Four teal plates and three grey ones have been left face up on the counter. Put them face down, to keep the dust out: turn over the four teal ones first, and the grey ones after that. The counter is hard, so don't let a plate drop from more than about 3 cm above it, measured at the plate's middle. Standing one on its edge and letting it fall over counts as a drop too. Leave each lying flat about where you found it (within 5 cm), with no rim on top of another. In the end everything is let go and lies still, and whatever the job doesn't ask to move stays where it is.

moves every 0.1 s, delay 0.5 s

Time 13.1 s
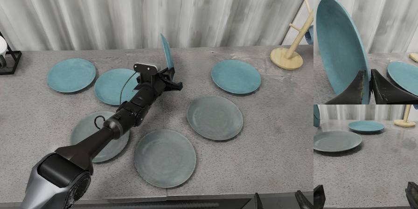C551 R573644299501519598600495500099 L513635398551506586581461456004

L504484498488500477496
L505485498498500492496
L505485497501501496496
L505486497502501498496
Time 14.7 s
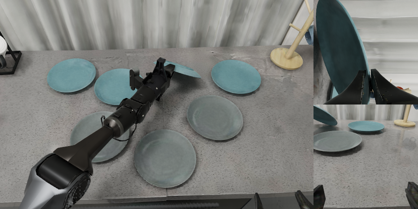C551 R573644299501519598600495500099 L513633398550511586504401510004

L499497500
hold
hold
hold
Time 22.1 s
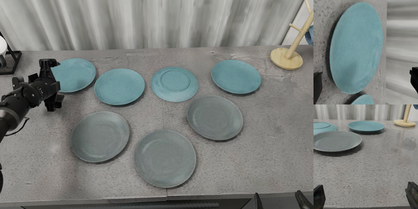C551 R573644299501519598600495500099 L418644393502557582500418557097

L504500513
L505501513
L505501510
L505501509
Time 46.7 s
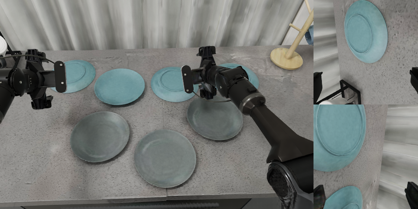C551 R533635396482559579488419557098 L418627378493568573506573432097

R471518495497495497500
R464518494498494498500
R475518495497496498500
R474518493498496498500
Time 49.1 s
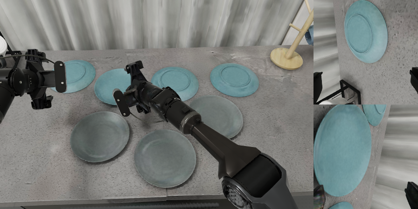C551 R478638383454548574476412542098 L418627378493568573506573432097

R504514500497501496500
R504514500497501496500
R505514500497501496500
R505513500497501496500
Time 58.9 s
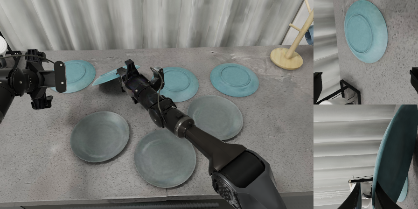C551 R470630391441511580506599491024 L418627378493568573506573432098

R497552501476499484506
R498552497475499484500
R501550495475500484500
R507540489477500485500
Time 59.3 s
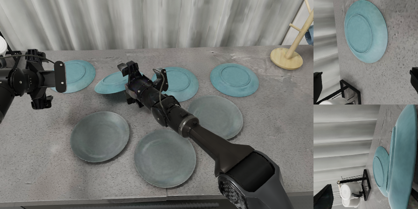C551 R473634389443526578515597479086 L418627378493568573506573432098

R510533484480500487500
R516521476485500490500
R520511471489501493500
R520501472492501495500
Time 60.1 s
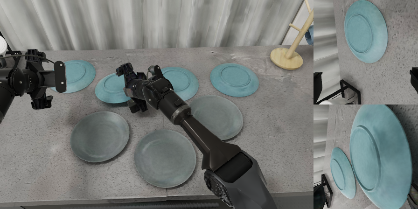C551 R474644386452561563536579451098 L418627378493568573506573432098

R520504454496498498500
R517513456495498497500
R510523468494499496500
R510528467493499496500
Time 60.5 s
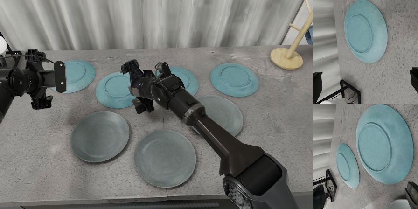C551 R480633377452560564535580451098 L418627378493568573506573432098

R514530465493499496500
R518532460493498496500
R513532470493499496500
R513535470493499496500
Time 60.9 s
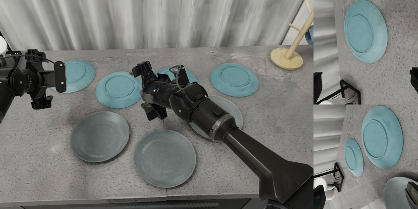C551 R488623364450555566533583456098 L418627378493568573506573432098

R514539466492499496500
R518543461492499495500
R512542472492499495500
R513544473492499495500
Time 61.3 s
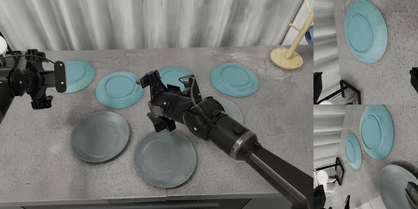C551 R493620354448553567532585458098 L418627378493568573506573432098

R515547470492499494500
R519551464491498494500
R513548474491499494500
R512550474491499494500
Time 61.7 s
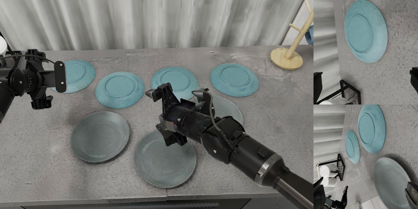C551 R499620343446550568531586460098 L418627378493568573506573432098

R514553472490499494500
R517557469490498493500
R513554476490499492500
R510553480489499492500
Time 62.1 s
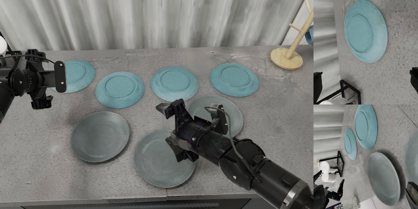C551 R506622334445548568530588462098 L418627378493568573506573432098

R509552483489499492500
R509553484489499492500
R507552485489499492500
R505550488489499492500
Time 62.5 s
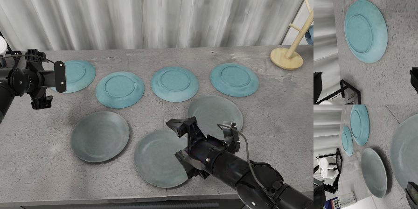C551 R512625325444546569529589464098 L418627378493568573506573432098

R504548490488499492500
R503547491488499492500
R503547491488499492500
R503547491488499492500
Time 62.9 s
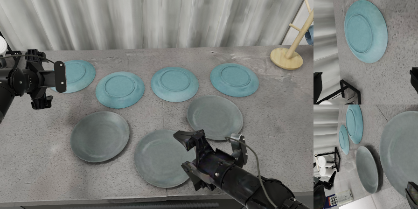C551 R516629319443545569529589465098 L418627378493568573506573432098

R503548491488499491500
R502546493488499492500
R500544494488500492500
R499543496488500492500
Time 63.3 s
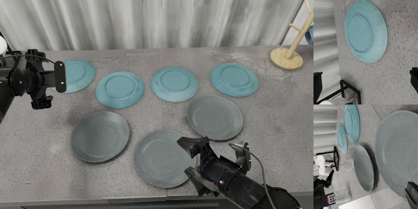C551 R517631317443545569529589465098 L418627378493568573506573432098

R499542496487500492500
R499543496488499491500
R499543496488499491500
R499540497489499491500
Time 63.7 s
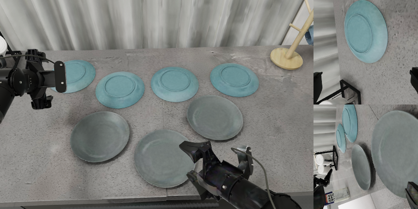C551 R519632315443545569529589466098 L418627378493568573506573432098

R500531498491500493500
R500520499493500495500
R500511499496500497500
R500505500
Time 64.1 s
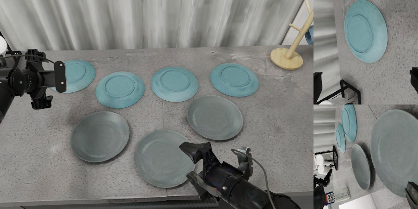C551 R519634315443546568529589464098 L418627378493568573506573432098

hold
hold
hold
hold
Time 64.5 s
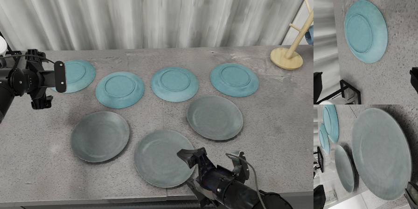C551 R519642314446555564535584458098 L418627378493568573506573432098

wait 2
R497507503
R494516505501499500500
R493520507
R494520507
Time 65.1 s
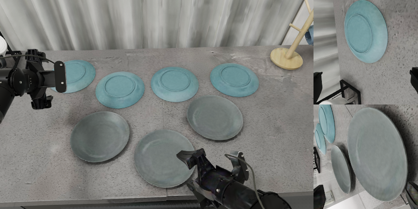C551 R519643314446556563536583457098 L418627378493568573506573432098

R496513505
R495506506
R494502507
R493501508
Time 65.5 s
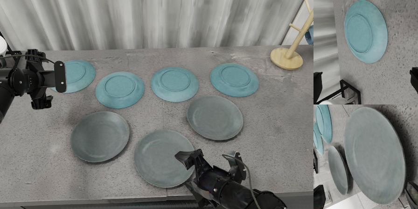C551 R518646315447557562537582456098 L418627378493568573506573432098

R493499508
R495500506
R496499505
R495498506
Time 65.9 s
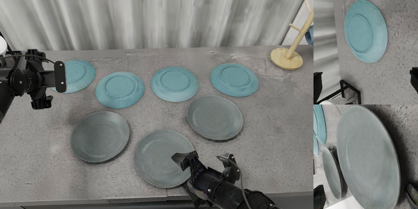C551 R516651317447557562537582457098 L418627378493568573506573432098

R495498506
R497498504
R499498501
hold
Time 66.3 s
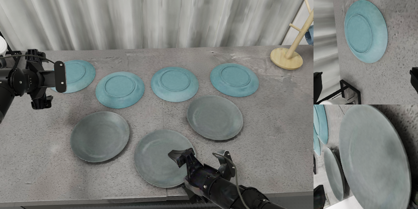C551 R514651319446556563537583458098 L418627378493568573506573432098

hold
hold
hold
hold
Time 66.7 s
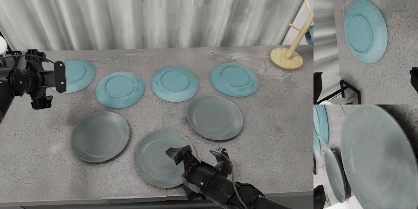C551 R512651321446556563537583458098 L418627378493568573506573432098

hold
R502498499500501500460
R503497497500501500460
R503496496500501500460
R504495495500501501460
R504495495500500500460
R504496496500500500466
R503497497501500500481
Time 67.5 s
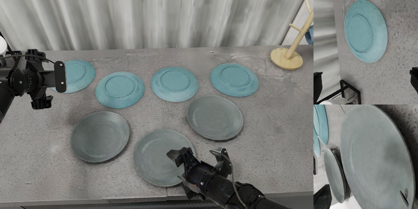C551 R513652321446557563537582457074 L418627378493568573506573432098

R502496498
R499486501509498503500
R498475504517498505500
R496465507523497508500
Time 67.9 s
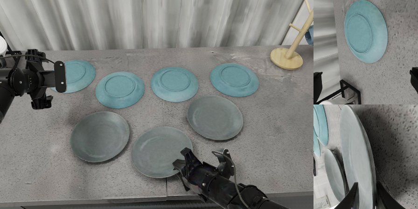C551 R514651319447557562537582456012 L418627378493568573506573432098

R495459509527497509498
R495457509528497509498
R495456508529497509498
R495455507529496509498
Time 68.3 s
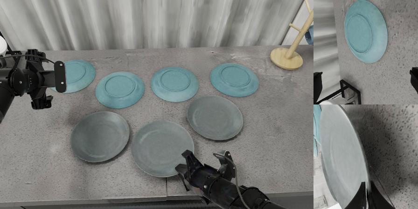C551 R515651318447557563538582457003 L418627378493568573506573432098

R495455507529496509498
R495466505537494489498
R498476503546493469498
R500484502552494455498
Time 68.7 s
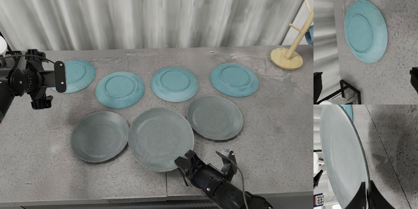C551 R514643321442538572533592478003 L418627378493568573506573432098

R501487501554495450498
R501487502555497450498
R501486502555498450498
R501486502554499450498
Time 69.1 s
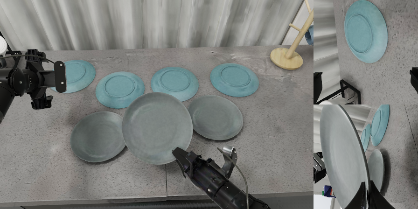C551 R512634322437516576536593510003 L418627378493568573506573432098

R502486501553499449498
R502487501551500448498
R502488501549500447498
R502489501547499446498
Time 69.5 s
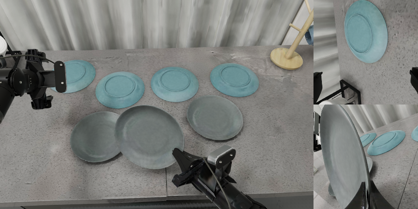C551 R511634322436510576573540556003 L418627378493568573506573432098

R502489501546499445498
R502490502545498444498
R502491503544498444498
R502490503530499463498
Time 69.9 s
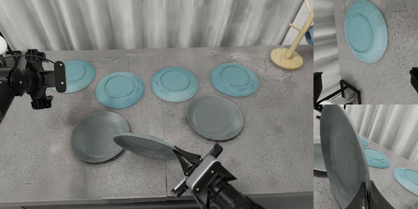C551 R511634322436507576567458561003 L418627378493568573506573432098

R502490503517500483498
R502490503506501497498
R502491503503501502498
R502491503502501503498
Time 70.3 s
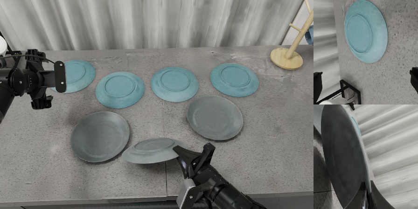C551 R512634322436510576517405527003 L418627378493568573506573432098

R502491503502501503498
R502491502502501503498
R501491501502501503498
R500492501502501502498
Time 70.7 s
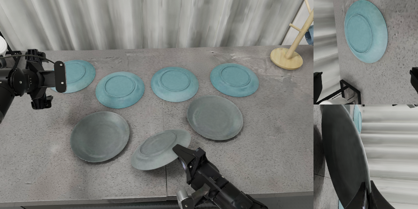C551 R512634322436512576491401508003 L418627378493568573506573432098

R500493501
R499494501
R499496500
R499497499
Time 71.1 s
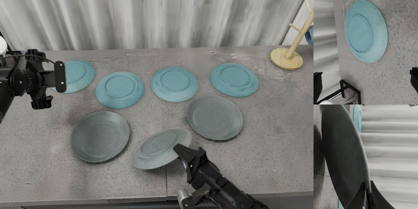C551 R512634323437512577491401508003 L418627378493568573506573432098

R499498499
hold
hold
hold
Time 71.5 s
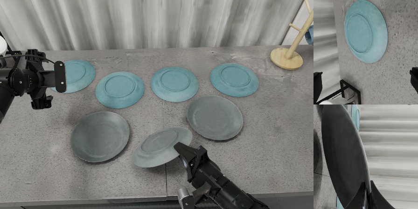C551 R512633323437511577492401507003 L418627378493568573506573432098

hold
R505506494495500497540
R510512487491500494540
R510523488485500489540
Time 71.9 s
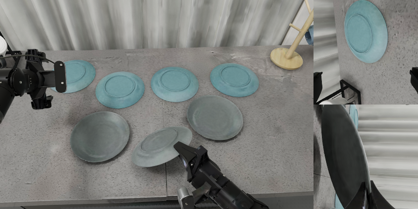C551 R512632323437510577493400507003 L418627378493568573506573432098

R508536491480500484540
R504543497477500482540
R500542501476500481535
R499542502475500481519
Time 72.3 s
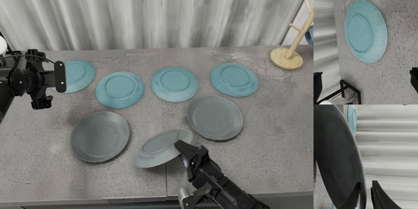C551 R513630322437509577493400506024 L418627378493568573506573432098

R500545503475500480506
R503544500474501479500
R507541498475501479500
R512533491478501481500
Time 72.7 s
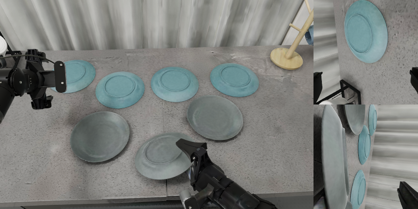C551 R514636320439529574481404522086 L418627378493568573506573432098

R516526485481501484500
R522515477485501488500
R526506472489501492500
R525495473492501494500
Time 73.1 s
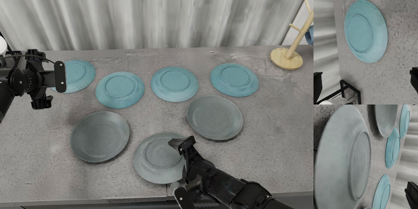C551 R512644321446554565465416541098 L418627378493568573506573432098

R524493474493501494500
R527500493494506495500
R529504513497511498500
R529508525499513499500
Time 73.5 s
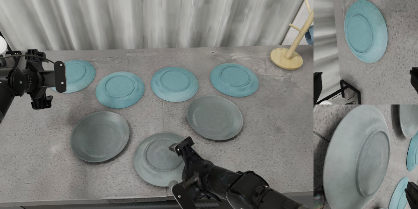C551 R515646318453567557456426551098 L418627378493568573506573432098

R530510529500513500500
R530513531500514499500
R531516532499514499500
R524518521497510499500
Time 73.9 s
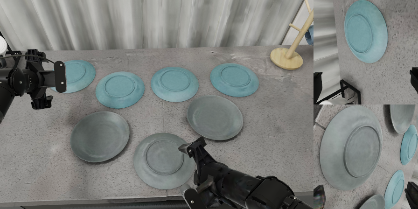C551 R521638315454566559459425552098 L418627378493568573506573432098

R526518520497510498500
R529519522497511499500
R533520525497513499500
R527520519496510499500
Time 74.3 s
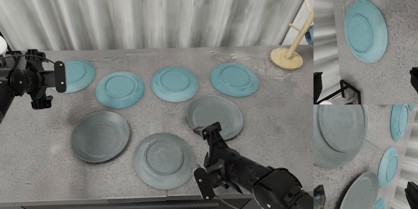C551 R529635326461559570470419551098 L418627378493568573506573432098

R524520514496509499500
R522520511495507499500
R521520510495507499500
R519520508495506498500
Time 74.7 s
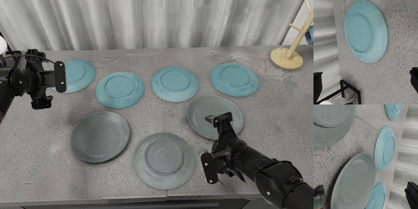C551 R537636335468555577478417551098 L418627378493568573506573432098

R516519505495505499500
R513519504494504499500
R512519502494503499500
R512519502494503498500
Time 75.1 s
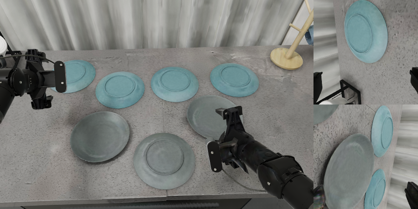C551 R543637341475553581484415551098 L418627378493568573506573432098

R511517502494503499500
R511517502494503499500
R509517500494502499500
R507516498494502499500
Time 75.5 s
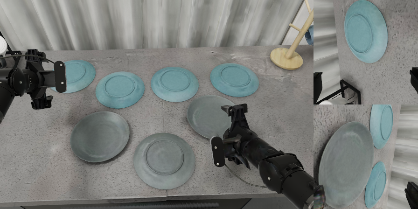C551 R547638345479552583487415551098 L418627378493568573506573432098

R505516497494501499500
R504516496494501499500
R504516496494501499500
R504516496494501499500
